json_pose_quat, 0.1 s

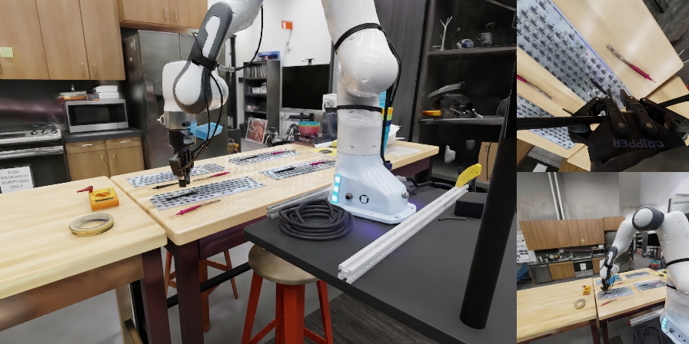R 389 299 63, 0 1 -100, -62 79 0, 26. Camera -413 720 358, 71 -64 -29, -67 -74 -1
{"arm": {"position": [0.389, 0.299, 0.063], "rotation": [0.001, -0.325, 0.946, 0.003], "gripper": 0.026}}

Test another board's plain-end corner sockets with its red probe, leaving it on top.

{"arm": {"position": [0.371, 0.309, 0.063], "rotation": [0.004, -0.062, 0.998, -0.001]}}
